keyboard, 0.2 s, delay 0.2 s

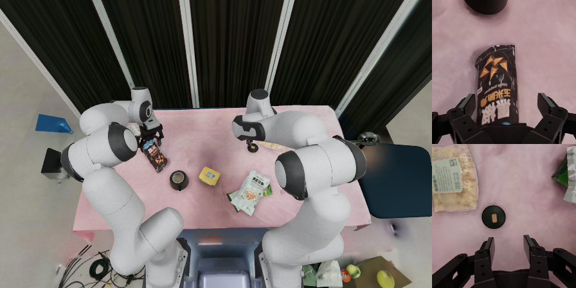R 165 1047 665, 1 100 0, -34 0 -94, 41. L -349 1112 655, 1 91 -42, -77 -26 -58, 85. Camera 1190, -1 85 52, 100 1 0

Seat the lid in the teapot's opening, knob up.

R> d4 f7 w4 x1 L> x1
